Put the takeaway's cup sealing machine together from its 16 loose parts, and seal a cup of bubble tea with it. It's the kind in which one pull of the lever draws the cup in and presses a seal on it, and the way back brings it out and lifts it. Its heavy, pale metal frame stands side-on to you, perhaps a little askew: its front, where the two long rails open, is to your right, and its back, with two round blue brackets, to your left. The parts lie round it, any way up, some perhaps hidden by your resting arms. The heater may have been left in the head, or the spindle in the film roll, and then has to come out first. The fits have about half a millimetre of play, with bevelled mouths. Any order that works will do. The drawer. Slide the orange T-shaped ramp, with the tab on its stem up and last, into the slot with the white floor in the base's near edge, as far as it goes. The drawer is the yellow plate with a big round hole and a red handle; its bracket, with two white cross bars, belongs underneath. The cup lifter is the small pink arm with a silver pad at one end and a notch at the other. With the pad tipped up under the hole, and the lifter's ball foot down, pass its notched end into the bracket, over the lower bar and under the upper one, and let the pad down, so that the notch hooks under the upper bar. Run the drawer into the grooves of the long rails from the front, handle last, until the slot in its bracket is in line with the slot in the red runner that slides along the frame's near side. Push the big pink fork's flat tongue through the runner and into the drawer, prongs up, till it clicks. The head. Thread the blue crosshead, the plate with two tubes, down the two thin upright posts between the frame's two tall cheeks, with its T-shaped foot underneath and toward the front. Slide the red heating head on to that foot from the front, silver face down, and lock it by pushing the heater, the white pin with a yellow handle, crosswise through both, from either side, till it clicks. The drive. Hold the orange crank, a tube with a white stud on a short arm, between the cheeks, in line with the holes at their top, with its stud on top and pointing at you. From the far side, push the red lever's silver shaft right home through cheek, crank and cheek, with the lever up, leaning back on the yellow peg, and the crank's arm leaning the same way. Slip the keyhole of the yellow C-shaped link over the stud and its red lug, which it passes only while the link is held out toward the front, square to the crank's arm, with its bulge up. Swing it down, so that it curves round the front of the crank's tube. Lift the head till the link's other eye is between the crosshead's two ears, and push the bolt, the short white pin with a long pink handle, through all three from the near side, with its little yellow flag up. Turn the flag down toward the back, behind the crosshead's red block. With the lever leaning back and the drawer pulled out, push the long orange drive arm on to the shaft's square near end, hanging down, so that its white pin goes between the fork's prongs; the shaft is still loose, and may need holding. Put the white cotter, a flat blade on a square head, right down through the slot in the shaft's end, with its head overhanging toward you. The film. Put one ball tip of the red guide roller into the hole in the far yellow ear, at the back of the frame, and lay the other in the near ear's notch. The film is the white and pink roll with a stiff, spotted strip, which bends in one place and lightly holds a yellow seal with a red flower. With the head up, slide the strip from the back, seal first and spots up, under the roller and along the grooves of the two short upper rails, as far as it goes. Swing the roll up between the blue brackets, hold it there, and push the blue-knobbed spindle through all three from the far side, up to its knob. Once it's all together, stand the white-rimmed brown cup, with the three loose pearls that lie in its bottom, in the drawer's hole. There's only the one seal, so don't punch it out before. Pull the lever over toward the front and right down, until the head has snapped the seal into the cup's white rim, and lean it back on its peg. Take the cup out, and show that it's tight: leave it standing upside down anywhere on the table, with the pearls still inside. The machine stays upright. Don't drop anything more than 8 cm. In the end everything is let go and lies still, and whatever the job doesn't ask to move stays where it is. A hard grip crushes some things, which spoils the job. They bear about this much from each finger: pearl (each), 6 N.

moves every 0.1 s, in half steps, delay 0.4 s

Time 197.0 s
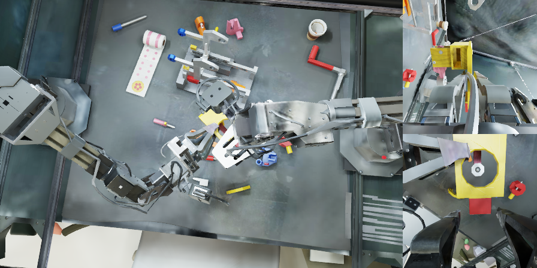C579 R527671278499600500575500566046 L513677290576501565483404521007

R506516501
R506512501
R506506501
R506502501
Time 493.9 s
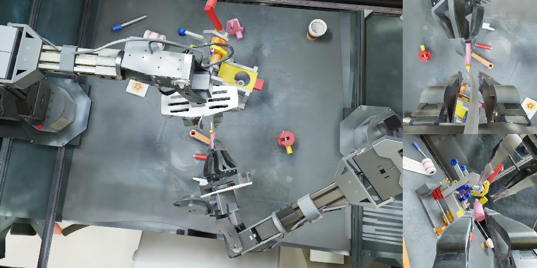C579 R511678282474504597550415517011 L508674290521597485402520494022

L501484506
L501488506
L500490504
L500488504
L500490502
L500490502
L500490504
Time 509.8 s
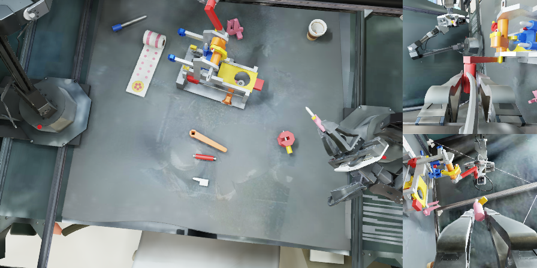C579 R569669291423493564517402510011 L512661359577532445466594508014

R500506496 L500506496
R500504496 L500506496
R500506498 L500506498
R500506496 L500506496
R500506496 L500506496
R500504496 L500506496
R500506498 L500506496
R500504496 L500506496
R500504498 L500506496
R500506498 L500506496
R500504496 L500506496
R500504496 L500506498
R500504496 L498506498
R500506498 L500506496
R500504498 L500506496
R500504496 L500506496
R500506496 L500506498
R500506496 L500506498
R500504496 L500506496
R500504496 L500506496
R500506498 L500504496
R500506496 L508498497502502504490
R500504496 L514490499505500506490
R500506498 L524486498505500508490
R500506496 L531486493505500506490
R500504496 L535488490505500506490
R500504496 L535490492505500508490
R500504498 L535494492505500508490
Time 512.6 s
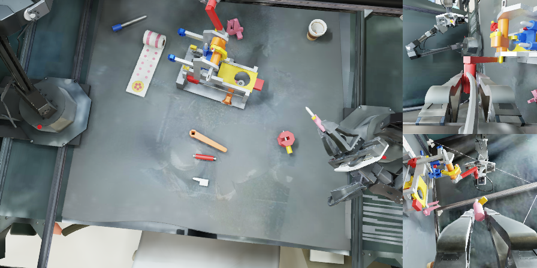C579 R569669291423493564517402510011 L514661358576536446463592509013

R500506498 L533496493505500508490
R500506496 L533498493505500508490
R500506498 L533502493505500508490
R500504498 L533502493505500508490
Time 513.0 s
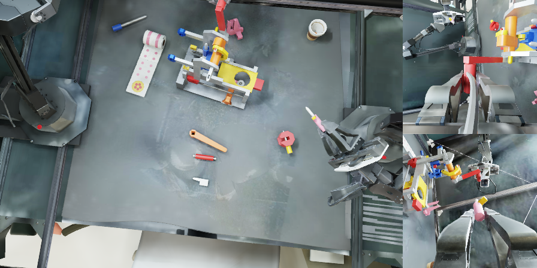C579 R569669291423493564517402510011 L519659356574540446458590511013

R500506498 L533504493505500510490
R500504496 L533508493505500510490
R500504496 L531508493505500508490
R500506496 L530510495505500508490
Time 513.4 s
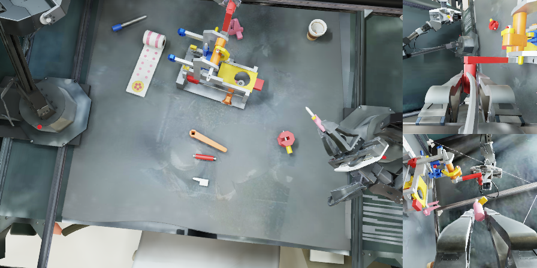C579 R569669291423493564517402510011 L525659355572545447454588512013

R500506496 L530514495505500510490
R500506498 L530516495505500510490
R500504498 L526518497505500510490
R500506498 L524518498505500510490
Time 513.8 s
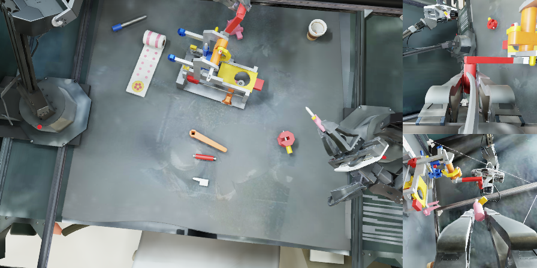C579 R569669291423493564517402510011 L530661353569550448449585514013

R500504496 L522518500505500508490
R500504496 L522522500505500510490
R500506498 L520520500505500510490
R500504498 L518522502505498510490
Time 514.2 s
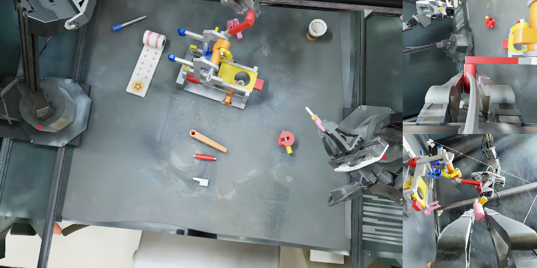C579 R569669291423493564517402510011 L535664351566554448445582515013

R500504496 L518524502505498510490
R500506498 L516526500507500509490
R500504496 L514526501507500509490
R500504496 L510524503505500508490
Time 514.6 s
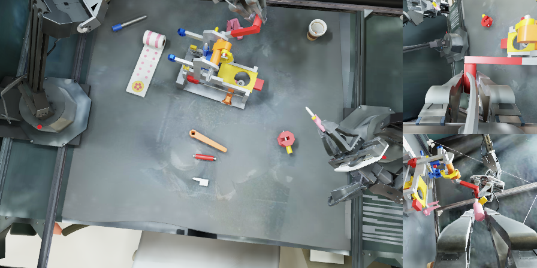C579 R569669291423493564517402510011 L539668349563559449440578517013

R500504496 L510526503505500510490
R500506498 L508526503505500510490
R500506498 L507528505505500510490
R500504496 L505526506505500508490
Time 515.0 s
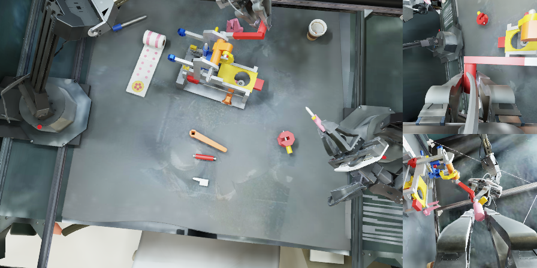C579 R569669291423493564517402510011 L543673348560563451436575519013

R500504496 L503524506505500508490
R500504496 L501512506503498506490
R500506498 L499508506503498506490
R500506496 L499508508505498506490
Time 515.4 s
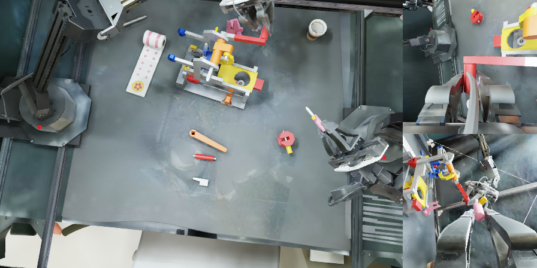C579 R569669291423493564517402510011 L545679347556568452432571520013

R500504496 L499510506505500506490
R500504496 L497502506
R500506498 L497500506
R500506496 L499500506502500502490
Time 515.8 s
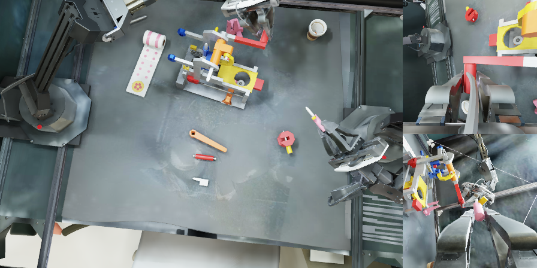C579 R569669291423493564517402510011 L545683347553570453429567521013

R500504496 L499506508
R500506498 L497504506502498504490
R500504496 L497496506
R500504496 L499494506
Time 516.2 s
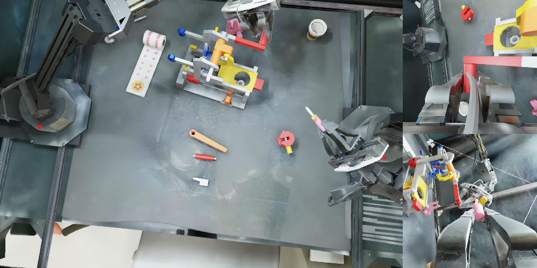C579 R569669291423493564517402510011 L545686347551572453428565522013

R500506496 L499492508
R500506496 L499492506
R500504496 L499488506
R500506496 L499484506
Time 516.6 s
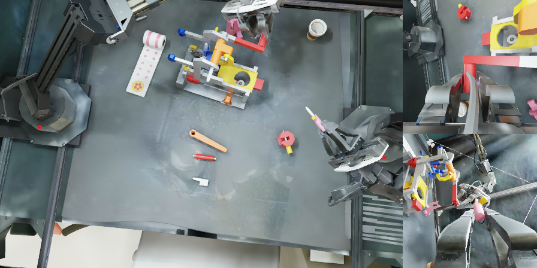C579 R569669291423493564517402510011 L545688347550573454426564522013

R500506496 L499486506
R500506496 L499486506
R500504496 L499488506
R500506496 L499488506
R500504496 L499488506
R500504498 L499488506
R500504496 L499488506
R500506498 L499486506
R500504496 L499484506
R500504496 L499484506
R500504496 L499488508
R500504496 L499486506
R500504496 L499484506
R500506498 L499486506
R500504496 L499488506
R500504496 L499484506
R500504498 L499484506
R500504496 L498488504
R500504496 L499488506
R500504496 L500494502
R500506498 L500504502500500500490
R500506496 L500502500500500500526
R500504498 L498500502500500500526
R500504498 L500502502500500500520
R500504498
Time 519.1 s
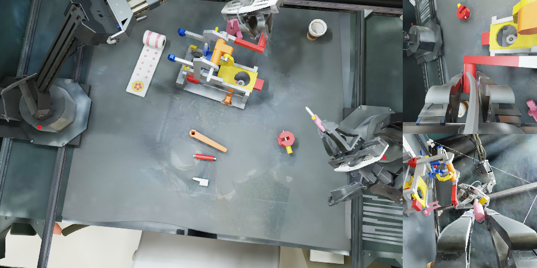C579 R569669291423493564517402510011 L545689347549574454426563522013

R500504498
R500504498
R500504498
R500504498 L493490509
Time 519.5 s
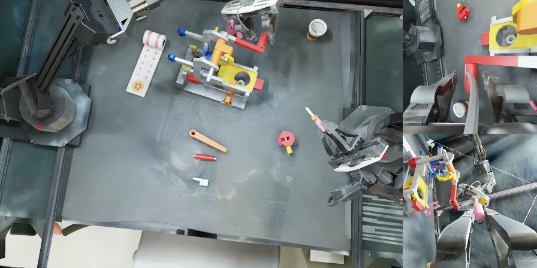C579 R569669291423493564517402510011 L545689347549574454426563522037

R500504498 L487478515
L482470520
L480460524
L480452524
L480444524
L485450516
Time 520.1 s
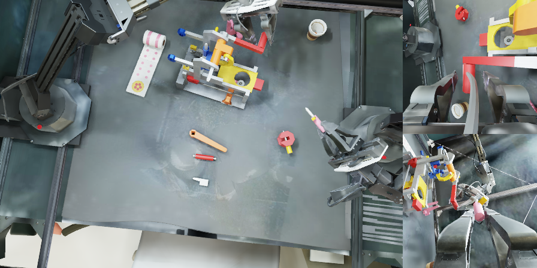C579 R569670290423493564516402509011 L543689348547574453425562522037

L491458509501498494500
L497464506501498494500
L496468502
L496470504
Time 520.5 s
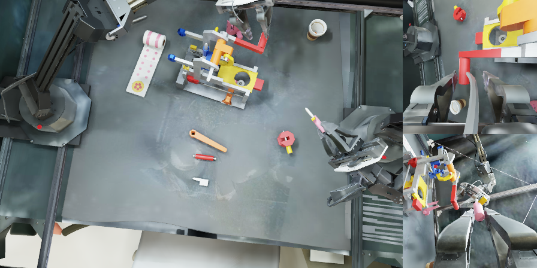C579 R569670290423493564516402509011 L540686351547575452424561522037

L498470502
L498470502
L498470504
L498470502
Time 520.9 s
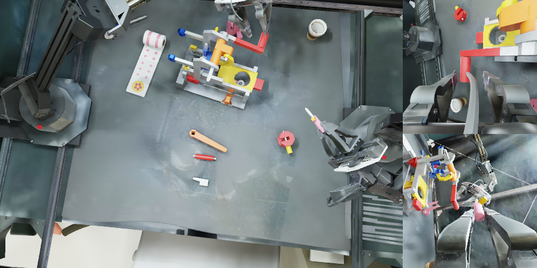C579 R569670290423493564516402509011 L540685352547574452425562522037

L498470502
L496470504
L498472502
L496470504
L498472504
L498472502
L498472502
L498472502
L498472504
L498472502
L499476506
L498480504
L498480504
L498480504
L498480504
L498480504
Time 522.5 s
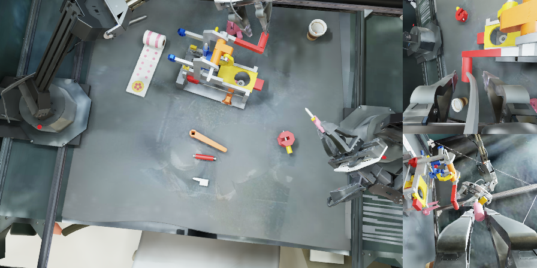C579 R569670290423493564516402509011 L540684352548574452425562522037

L498480504
R475510511498512504490 L498480504
R450520523497522508490 L498484504
R443522532495526511490 L498486502
R437522534495528513490 L498486502
R433522529495528515490 L500486502
R443518528495526513490 L500488502
R441520530495526513490 L498488502
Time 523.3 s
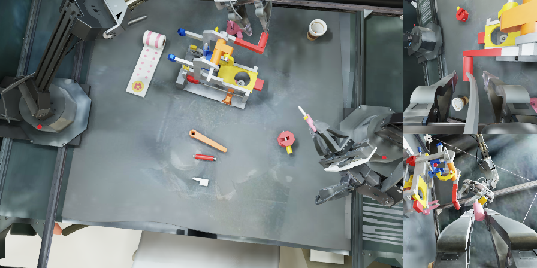C579 R563673293430491570520402507011 L540683352548574453425563522037

R437522530495530515490 L498488502
R445518530495526515490 L498488502
R443516532495528515490 L498490502
R439518532494530517490 L498492502
